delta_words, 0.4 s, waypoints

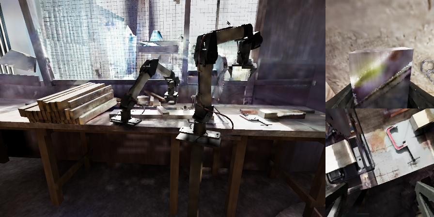R 449 52 910, 20 88 42, 91 -1 -41, 90. L 79 310 1315, 8 98 19, 94 -1 -33, 56. Camera 356, 0 27 96, 100 0 0

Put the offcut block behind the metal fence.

R right 0 L left 2 down 20 away 13 tipaway 2 ccw 6 close 41
